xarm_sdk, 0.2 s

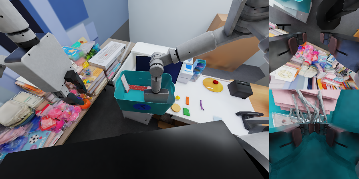R 326 -229 16, -8 -16 -98, -25 -95 18, 17. L 331 234 345, 0 1 -100, -100 5 0, 60. Base. Head -9 54. Camera 62 -10 745, 57 -8 -81, -14 -99 0
right.set_servo_cartesian([326.3, -228.5, 15.6, 169.7, 2.1, -15.3])
right.set_gripper_position(143)
left.set_servo_cartesian([330.7, 233.7, 345.4, -179.8, 0.4, -92.6])
left.set_gripper_position(504)
base.move(0.0, 0.0, 0.0)
head.move(-8.6, 54.4)

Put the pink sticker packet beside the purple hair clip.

right.set_servo_cartesian([327.1, -225.5, 15.6, 170.2, 2.1, -15.4])
left.set_servo_cartesian([330.6, 233.8, 345.5, -179.7, 0.4, -92.6])
left.set_gripper_position(497)
head.move(-8.5, 54.5)
